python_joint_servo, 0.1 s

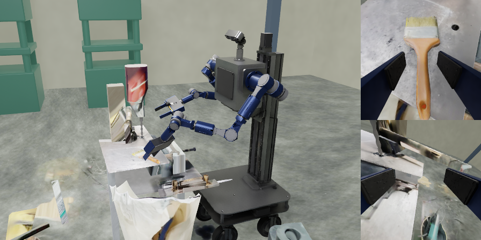R joints -137 69 119 -144 32 33 -15, 394 -402 259, 93 -1 -36, 10 -95 29, 86. L joints -126 -89 125 -71 -41 65 33, 602 115 194, 30 -57 -77, -89 -46 -1, 55. Camera 982 1680 993, -32 -88 -34, -94 34 0
right.servo_j([-2.394, 1.208, 2.085, -2.516, 0.564, 0.578, -0.256])
right.gripper.move(0.086)
left.servo_j([-2.192, -1.553, 2.177, -1.236, -0.717, 1.142, 0.574])
left.gripper.move(0.055)

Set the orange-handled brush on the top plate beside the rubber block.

left.gripper.move(0.048)
